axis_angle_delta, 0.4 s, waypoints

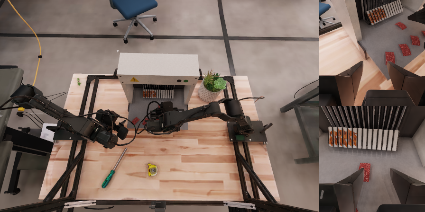R 100 -32 114, 78 6 -62, 7 -100 -1, 44. L 25 205 136, 62 -45 -64, -59 -80 0, 42. Camera -257 7 932, 41 0 -91, 1 -100 1

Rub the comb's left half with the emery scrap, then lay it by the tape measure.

right position: 0.5 3.3 -0.8; rotation: -0.28 0.34 -0.90 4.6; gripper: 4.3
left position: 0.0 0.0 0.0; gripper: 4.2
